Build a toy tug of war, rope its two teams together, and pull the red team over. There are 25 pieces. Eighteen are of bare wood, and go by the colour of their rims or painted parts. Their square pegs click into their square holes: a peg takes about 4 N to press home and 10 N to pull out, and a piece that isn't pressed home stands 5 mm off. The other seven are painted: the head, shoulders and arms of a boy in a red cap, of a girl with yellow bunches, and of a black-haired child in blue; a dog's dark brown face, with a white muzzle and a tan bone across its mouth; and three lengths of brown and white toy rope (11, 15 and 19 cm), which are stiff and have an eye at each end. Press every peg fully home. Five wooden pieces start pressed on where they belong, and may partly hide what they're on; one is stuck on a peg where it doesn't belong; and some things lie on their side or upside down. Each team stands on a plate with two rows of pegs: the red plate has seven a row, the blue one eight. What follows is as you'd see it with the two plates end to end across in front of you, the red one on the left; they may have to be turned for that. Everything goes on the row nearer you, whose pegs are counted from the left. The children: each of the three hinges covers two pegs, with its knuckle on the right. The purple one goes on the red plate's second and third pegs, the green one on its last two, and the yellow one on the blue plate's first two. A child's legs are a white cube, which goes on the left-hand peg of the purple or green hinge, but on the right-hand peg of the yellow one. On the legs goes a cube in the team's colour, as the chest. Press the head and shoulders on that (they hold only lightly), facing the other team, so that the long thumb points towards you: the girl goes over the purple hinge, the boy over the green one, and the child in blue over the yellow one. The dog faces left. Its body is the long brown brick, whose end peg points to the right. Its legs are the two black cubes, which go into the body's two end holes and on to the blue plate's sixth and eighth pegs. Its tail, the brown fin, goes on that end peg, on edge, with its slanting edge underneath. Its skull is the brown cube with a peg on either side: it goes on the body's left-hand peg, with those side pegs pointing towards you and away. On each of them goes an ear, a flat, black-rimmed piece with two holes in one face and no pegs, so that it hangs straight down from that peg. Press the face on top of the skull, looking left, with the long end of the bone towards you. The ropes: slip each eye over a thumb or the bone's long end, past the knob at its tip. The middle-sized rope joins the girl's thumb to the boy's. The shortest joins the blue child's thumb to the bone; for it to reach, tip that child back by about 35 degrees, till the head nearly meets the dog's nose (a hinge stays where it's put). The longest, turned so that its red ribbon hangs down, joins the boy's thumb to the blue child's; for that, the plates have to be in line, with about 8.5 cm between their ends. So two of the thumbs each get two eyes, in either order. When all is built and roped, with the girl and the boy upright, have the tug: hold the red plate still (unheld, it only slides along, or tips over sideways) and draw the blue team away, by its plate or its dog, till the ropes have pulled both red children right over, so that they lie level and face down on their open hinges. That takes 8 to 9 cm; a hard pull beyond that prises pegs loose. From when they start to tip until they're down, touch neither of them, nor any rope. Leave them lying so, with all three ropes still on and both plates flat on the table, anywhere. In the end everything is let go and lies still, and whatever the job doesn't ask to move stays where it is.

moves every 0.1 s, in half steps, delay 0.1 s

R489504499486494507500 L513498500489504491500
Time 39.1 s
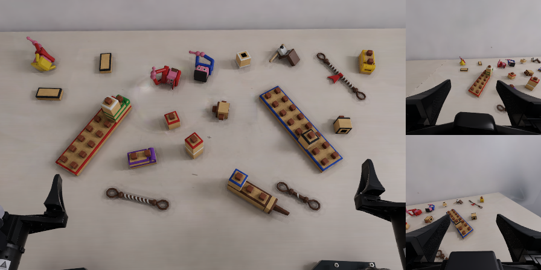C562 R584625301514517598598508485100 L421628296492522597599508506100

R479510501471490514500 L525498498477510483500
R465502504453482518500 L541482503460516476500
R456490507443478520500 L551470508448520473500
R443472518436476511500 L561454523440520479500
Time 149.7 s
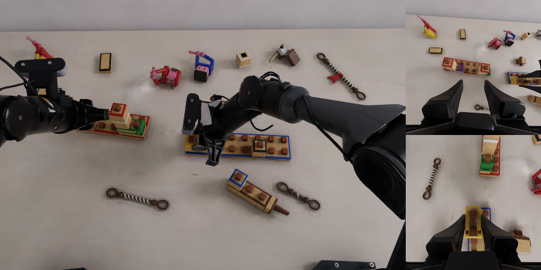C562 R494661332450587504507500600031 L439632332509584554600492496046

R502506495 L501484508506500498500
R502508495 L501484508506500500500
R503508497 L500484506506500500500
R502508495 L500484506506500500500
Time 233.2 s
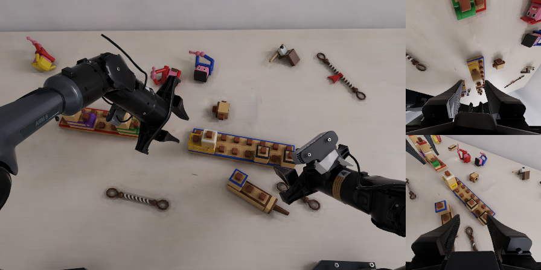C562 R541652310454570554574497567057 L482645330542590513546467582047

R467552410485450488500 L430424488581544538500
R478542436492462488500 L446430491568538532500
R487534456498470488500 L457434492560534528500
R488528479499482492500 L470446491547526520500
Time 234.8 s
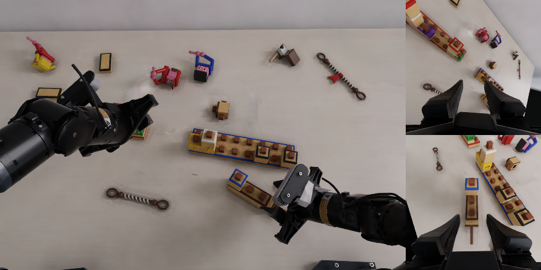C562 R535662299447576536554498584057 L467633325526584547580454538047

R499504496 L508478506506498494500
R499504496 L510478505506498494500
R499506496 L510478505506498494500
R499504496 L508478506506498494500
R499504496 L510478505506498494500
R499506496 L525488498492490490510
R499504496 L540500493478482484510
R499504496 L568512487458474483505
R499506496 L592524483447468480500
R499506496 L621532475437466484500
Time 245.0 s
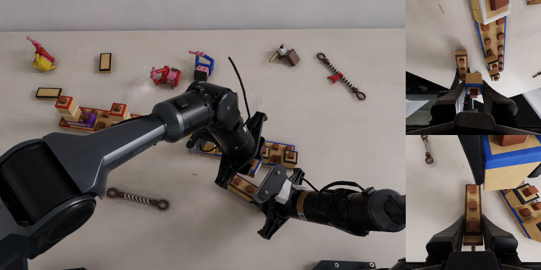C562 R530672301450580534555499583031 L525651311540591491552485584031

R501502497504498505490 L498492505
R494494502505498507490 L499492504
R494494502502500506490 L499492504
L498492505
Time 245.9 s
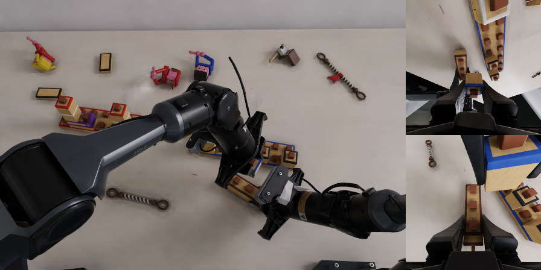C562 R529671301447577535555500584031 L525650311541591492551484584031

hold
hold
hold
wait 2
R500500500500500500527 L483494512495490504490
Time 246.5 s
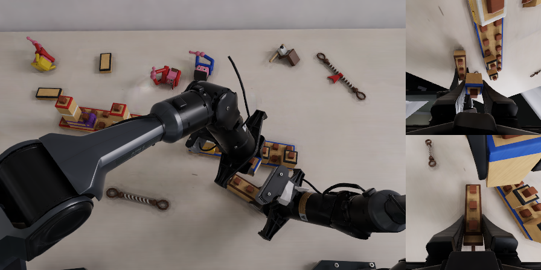C562 R529671301447577535555500584031 L525650311541591493551483584031

R500500500500500500527 L468490524490480508490
R500500500500500500523 L441478550486466509490
R500502500500500500505 L420466574484456510490
R507494495496504499500 L414460583486456509490
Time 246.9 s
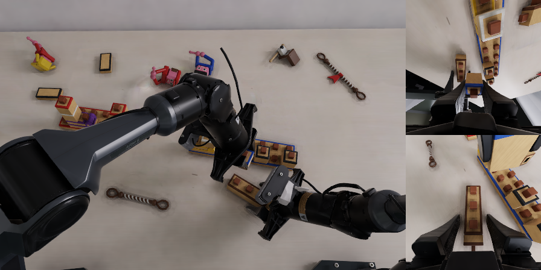C562 R529671301447577535555500584057 L518648318538592495539489592031

R514486493492510501500 L417462577488458508490
R516476492494510500500 L429472558490470508490
R514472493496506499500 L440482542492478507490
R513474495 L464502525490488508490
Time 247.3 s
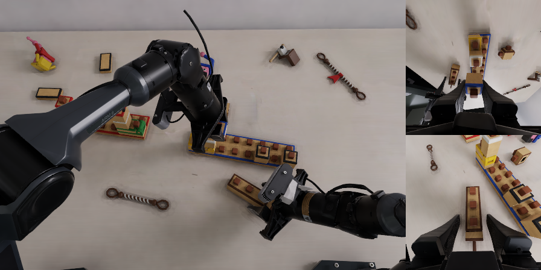C562 R530668300446577535558503582057 L506643330535593498520495598031

R511474496 L482520515487496506490
R511474501 L494522506489498506490
R508472504502504499500 L496522501491500505490
R507468508501508504500 L496512499492500503490
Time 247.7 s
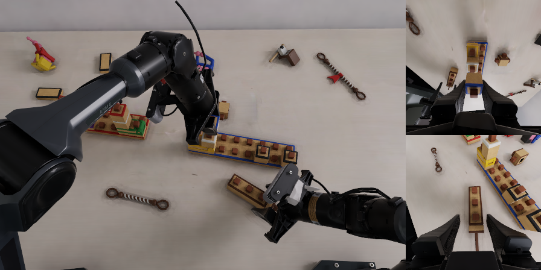C562 R531664298446578533557505582057 L504644332534594496519498598031

R505464509499512509500 L497508499494500502490
R504460511499514511500 L496508499
R502458512501512510500 L496508499
R503446514517506511500 L496508499
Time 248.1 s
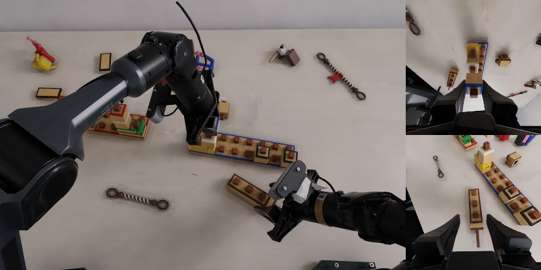C562 R532660298445576535562509578057 L504644332533594496519498598031

R505436515531500510500 L496508499
R514442521537504508500 L496508499
R520454523534510505500 L497506499
R537460540533520497500
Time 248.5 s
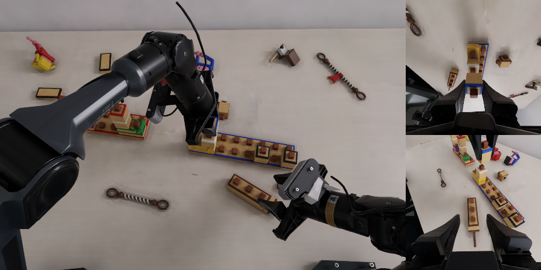C562 R533651300441566547562500579057 L504645332533594494519500598031

R554462558532528489500
R570462569528534478500
R578458573522538473500
R584454566516538467500
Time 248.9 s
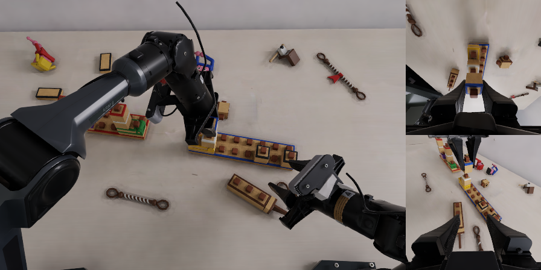C562 R542646309455562564572483567057 L504645332532594494519500598031

R587452555508536463500
R579454528496530463500
R568456502483524468500
R536462471472512480500
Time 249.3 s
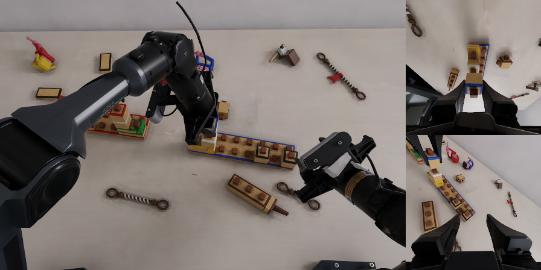C562 R555639316481567571578467552057 L504645332532594494519500598031

R512464454467502490500
R487466443468492498500
R473466440470486504500
R465466449478484510500
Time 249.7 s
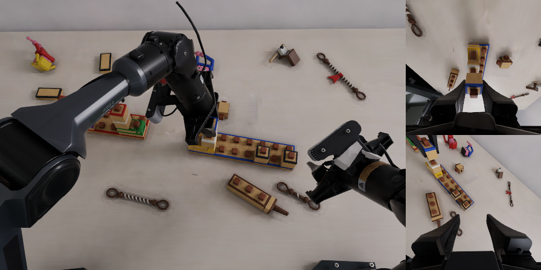C562 R556634309484580558577473558057 L504645332532594494519500598031

R465464459484486514500
R474472475491492511500
R484482484496494508500
R493488492
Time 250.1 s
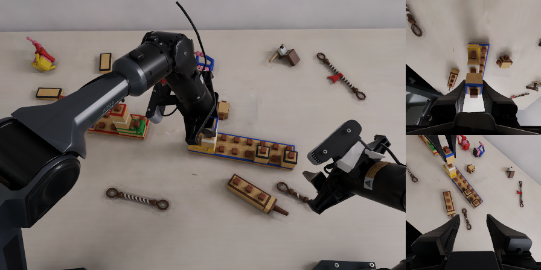C562 R552631305477582552575481563057 L504645332533594494519500598031

R494490494
R494490494
R496490495
R496490495
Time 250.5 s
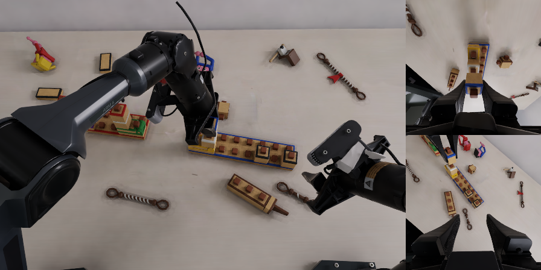C562 R552631304476582552575481564057 L504645332533594494519500598031

R496490495
R496490495
R496490495
R496490495
R496490495
R496490495
R497492497
R497492497
R497492497
R497492497
R497492497
R497492497
R497492497
R497492497
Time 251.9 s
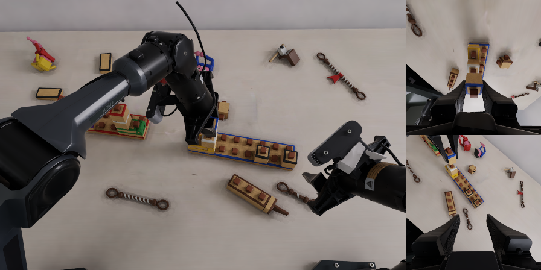C562 R552630304476582552575482564057 L504645332533594494519500598031

R497494499
R497496499
hold
hold
